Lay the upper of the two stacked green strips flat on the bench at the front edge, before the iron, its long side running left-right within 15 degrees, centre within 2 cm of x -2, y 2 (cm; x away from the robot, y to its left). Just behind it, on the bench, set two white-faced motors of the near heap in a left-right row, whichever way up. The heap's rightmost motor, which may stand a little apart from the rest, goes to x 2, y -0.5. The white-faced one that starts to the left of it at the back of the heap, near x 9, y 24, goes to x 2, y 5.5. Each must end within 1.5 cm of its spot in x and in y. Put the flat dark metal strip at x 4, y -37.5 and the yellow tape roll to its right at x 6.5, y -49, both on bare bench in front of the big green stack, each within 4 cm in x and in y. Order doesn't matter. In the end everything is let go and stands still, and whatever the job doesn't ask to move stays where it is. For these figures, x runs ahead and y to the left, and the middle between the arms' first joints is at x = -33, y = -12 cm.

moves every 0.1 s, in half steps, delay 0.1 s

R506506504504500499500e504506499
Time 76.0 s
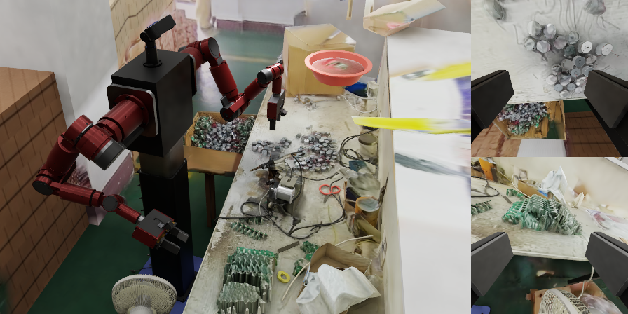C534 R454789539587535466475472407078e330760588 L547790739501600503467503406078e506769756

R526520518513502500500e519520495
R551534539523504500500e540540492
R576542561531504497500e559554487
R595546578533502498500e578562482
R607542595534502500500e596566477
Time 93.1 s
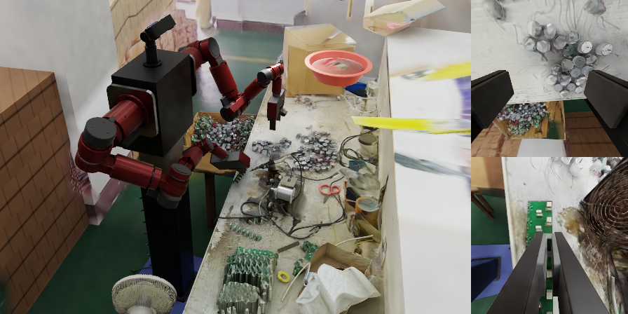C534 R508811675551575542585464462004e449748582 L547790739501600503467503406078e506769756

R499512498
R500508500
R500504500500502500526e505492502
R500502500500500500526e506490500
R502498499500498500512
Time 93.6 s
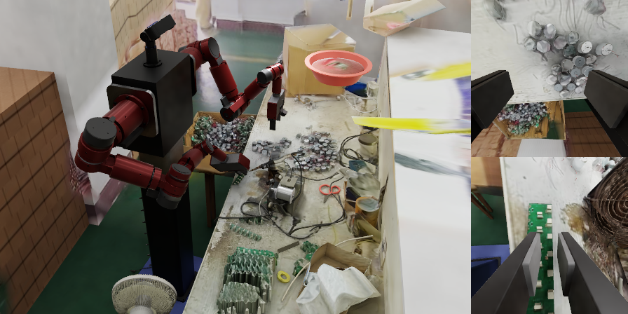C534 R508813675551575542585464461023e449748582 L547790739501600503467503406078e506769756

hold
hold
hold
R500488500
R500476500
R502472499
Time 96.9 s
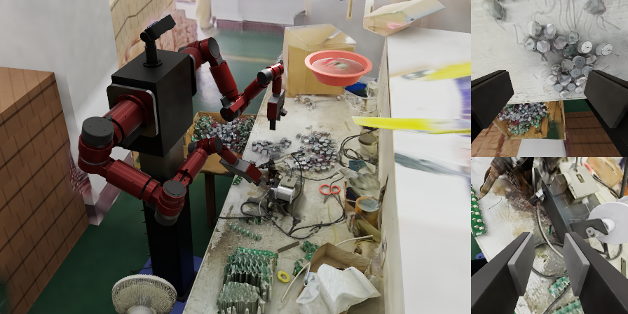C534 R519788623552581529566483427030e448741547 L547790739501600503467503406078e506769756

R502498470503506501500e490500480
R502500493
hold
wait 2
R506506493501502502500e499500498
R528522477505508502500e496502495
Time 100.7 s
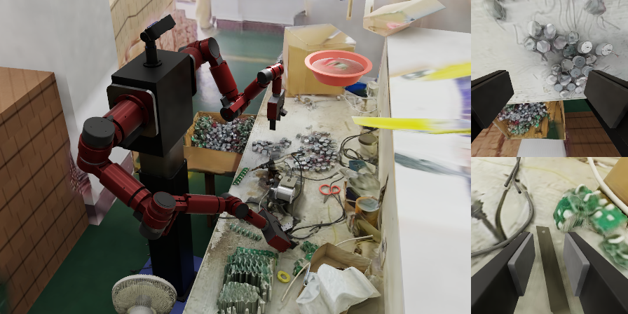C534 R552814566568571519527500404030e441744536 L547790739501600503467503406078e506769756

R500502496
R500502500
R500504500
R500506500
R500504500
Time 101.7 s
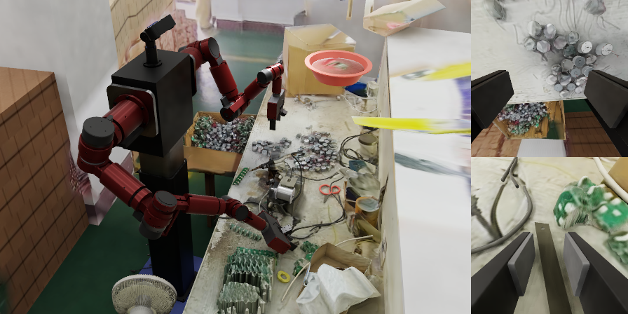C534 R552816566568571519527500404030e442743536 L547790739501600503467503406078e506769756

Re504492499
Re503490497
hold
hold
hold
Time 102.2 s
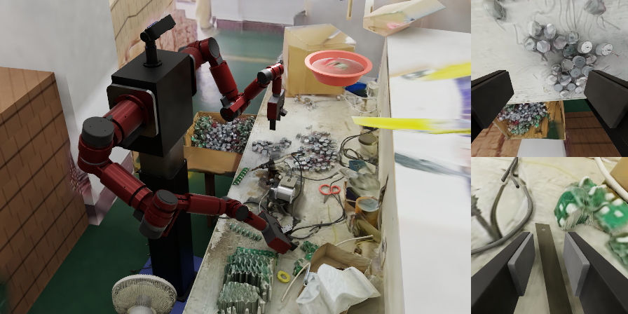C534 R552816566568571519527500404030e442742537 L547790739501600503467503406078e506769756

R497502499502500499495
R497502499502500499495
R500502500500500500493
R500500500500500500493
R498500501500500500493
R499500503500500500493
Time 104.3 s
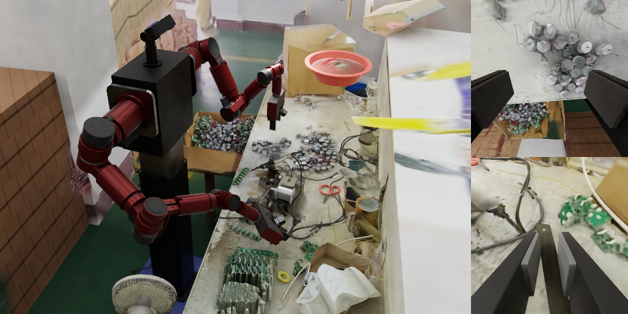C534 R545805568568571519527500404018e435743528 L547790739501600503467503406078e506769756

R484482502
R484482502
R484482502e481518494
R483482500e480522497
R482484504
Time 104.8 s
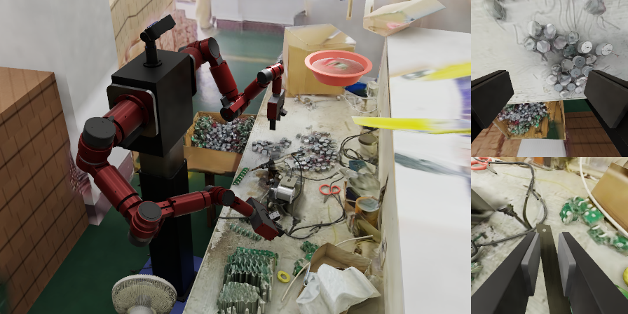C534 R540801568568571519527500404018e431745525 L547790739501600503467503406078e506769756

R484482502
R492488501
R499496498
hold
hold
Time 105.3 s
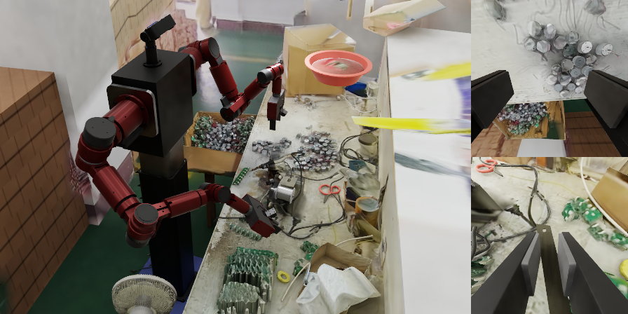C534 R537798569568571519527500404018e428746523 L547790739501600503467503406078e506769756

R491500499497496497500e491500493
R465502502493486492500e467500474
R431508510490478489500e444498457
R408510517490472489500e431494451
R408510521495474491500e433492457
R435508514496484495500e454494472
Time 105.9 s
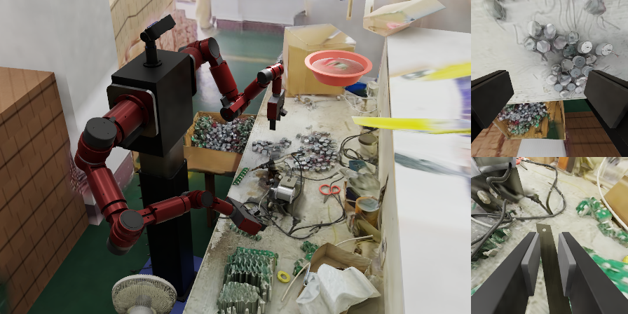C534 R522799574570566528545491411018e418745516 L547790739501600503467503406078e506769756

R473504502e481498490
R497500497
hold
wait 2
R471514502501498502500e484496491
R399546510504490511500e448482470
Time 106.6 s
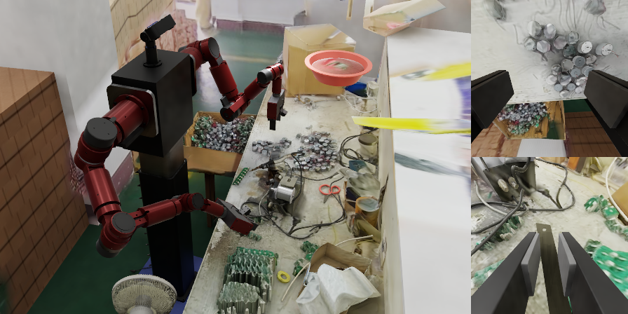C534 R515800575569566531549490414018e411744512 L547790739501600503467503406078e506769756

R342564516508488521500e423472460
R367548511509494518500e435476469
R443520502505498507500e472488487
R490504497
hold
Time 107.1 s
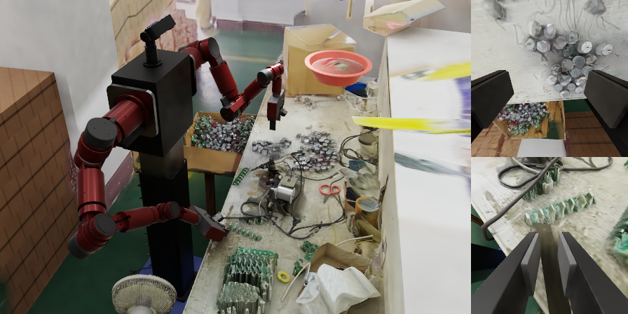C534 R489810579559571539556500417018e400740506 L547790739501600503467503406078e506769756

hold
hold
R500508500
R500518500
R498522501
R498522501
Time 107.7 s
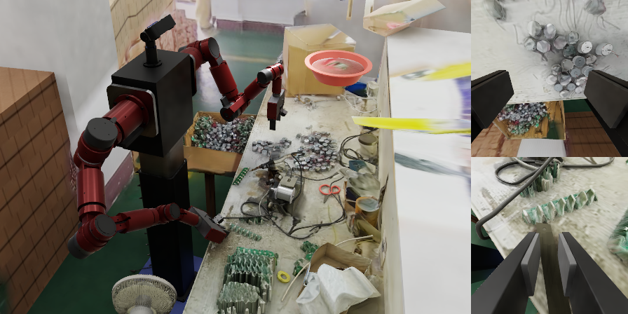C534 R489813578559570539556500417018e399741507 L547790739501600503467503406078e506769756

R498514501
R498508501
R500504500500500500514
R500502500500500500512
hold
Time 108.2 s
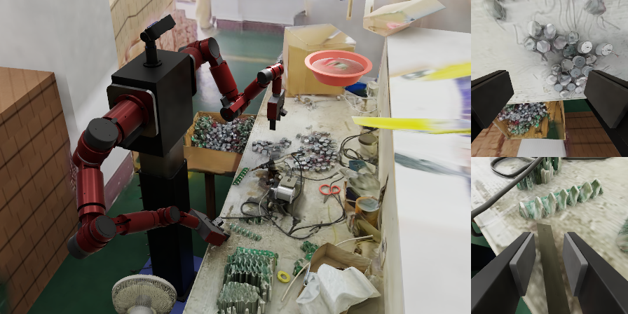C534 R489815578559570539556500417030e399743507 L547790739501600503467503406078e506769756

hold
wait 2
R500490500
R500480500
R504476499e493500498
R504476499e494502500
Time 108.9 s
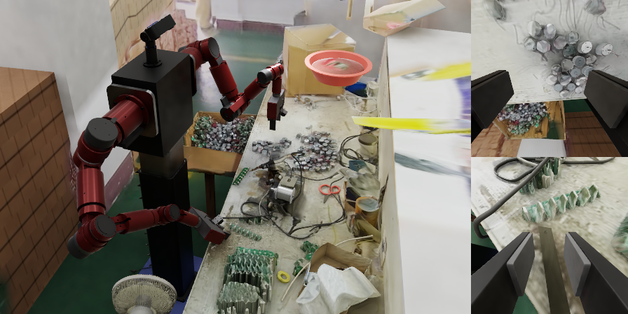C534 R489813578559571539555500417031e399742507 L547790739501600503467503406078e506769756

R504478499501500502529
R508478493500500500529
R510476492499500498512e497496497
R507478491
R509478495
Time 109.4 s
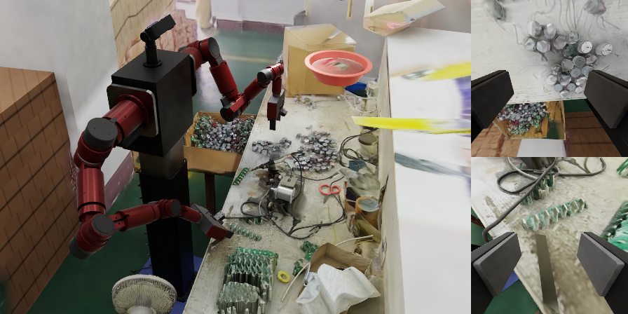C534 R490807577559571539555500417060e399740506 L547790739501600503467503406078e506769756

R510478492
R505488496e496502500
R501496497e494508502
hold
hold
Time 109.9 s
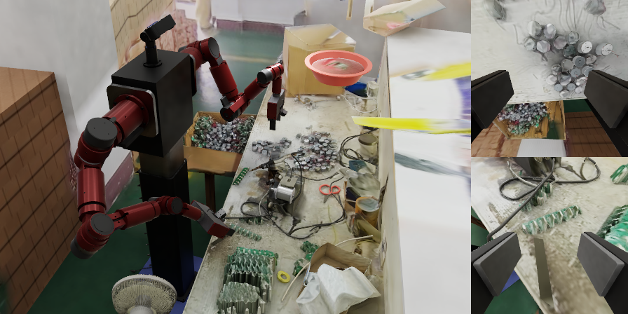C534 R492804576559571539555500417060e399739506 L547790739501600503467503406078e506769756

hold
R514500493495500498500e507502502
R550500473487504494500e525510510
R589494452477508489500e546518519
R616486440472512487500e560524531
R629476433472518487500e568530541
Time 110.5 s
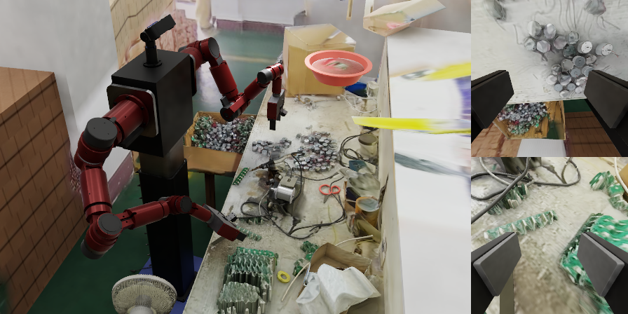C534 R506803567564572526551486415060e406742509 L547790739501600503467503406078e506769756

R622472433473520491500e571530548
R603474443479522495500e568528552
R577480454485520499500e557522549
R551490470491516503500e543516542
R529496487494510502500e527510528
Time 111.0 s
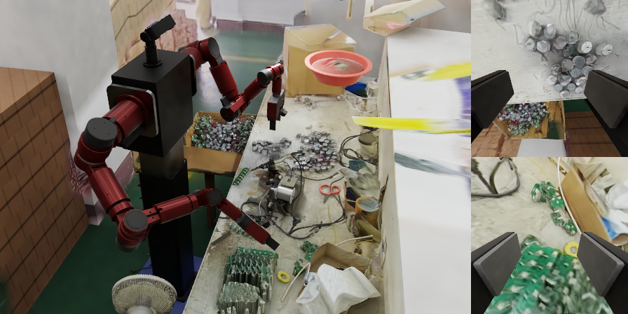C534 R532798549570572497532464412060e422749521 L547790739501600503467503406078e506769756

R511498500e510504511
hold
hold
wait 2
R502502495503502501500e503498501
R512506485503506503500e510498505
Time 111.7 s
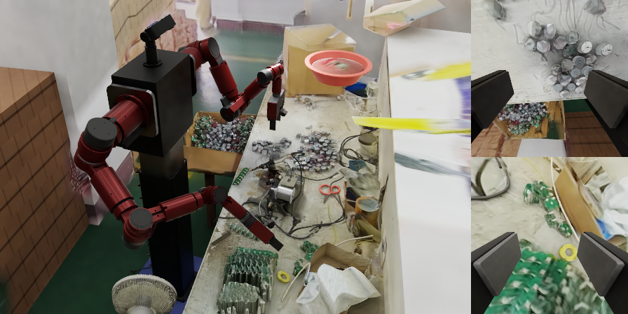C534 R535798548569572493530463412060e425750524 L547790739501600503467503406078e506769756

R522508473506514504500e520496514
R528514466508520505500e527496520
R532516460512524508500e533494526
R533518458516526509500e539492530
R532518458517528506500e540490534
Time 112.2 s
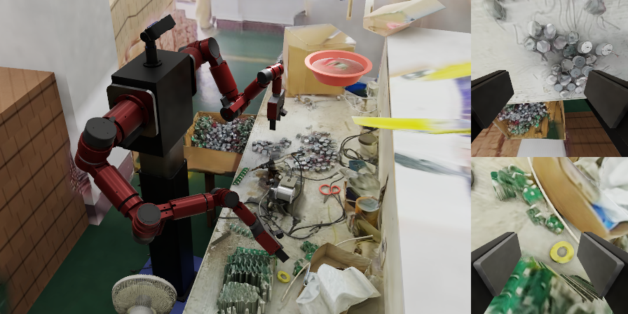C534 R541802538562577488516473405060e432748529 L547790739501600503467503406078e506769756

R526520461518532508500e541488536
R520520467519532510500e542484540
R516516473518530508500e538484539
R509514479519528506500e533486537
R506514487517524505500e527488533
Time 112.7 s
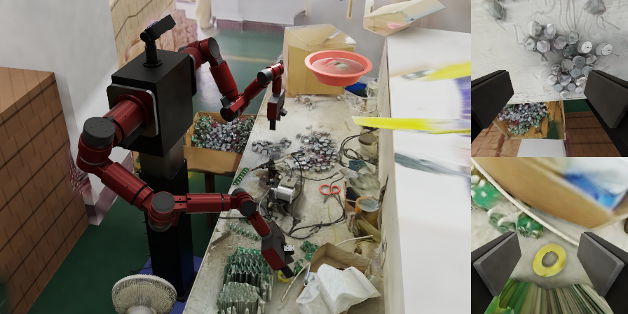C534 R546808528551585486488491401060e442745539 L547790739501600503467503406078e506769756

R504512492515520505500e524488530
R500506496510516503500e517490522
R502502499504508500500e508496510
Re504496505
hold
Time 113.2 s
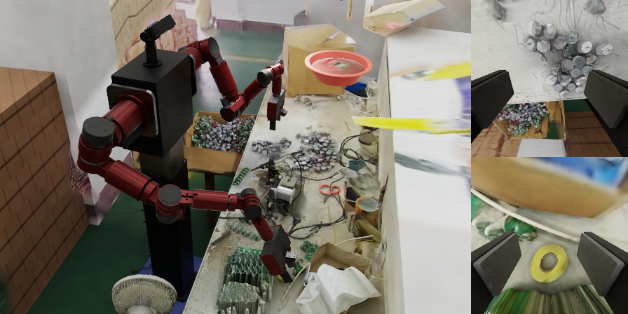C534 R546811526547587487474500403060e446743544 L547790739501600503467503406078e506769756

hold
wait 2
R502508499
R502516499
R501520502499500498500
R501522502
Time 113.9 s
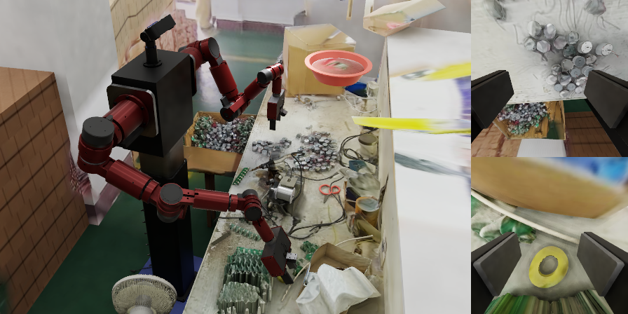C534 R547813526548587487474500403060e447743546 L547790739501600503467503406078e506769756

R496518501
R494510502e493506494
R484510504
R473508508
R477508502
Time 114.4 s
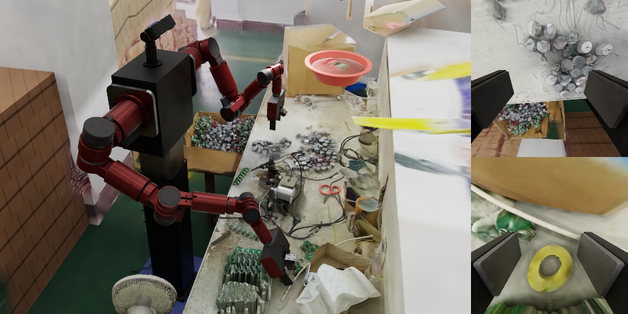C534 R546814527549586487475499403060e445745544 L547790739501600503467503406078e506769756

R500500500500500500500
R500500500
hold
hold
hold
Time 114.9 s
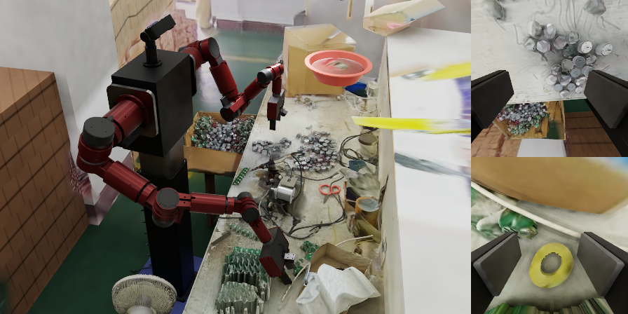C534 R546814527549586487475499403060e444745543 L547790739501600503467503406078e506769756

R497502499501500504500
R496504500502502506500
R498502501502502506500
hold
R500500500501500502500
R496502500501500504500
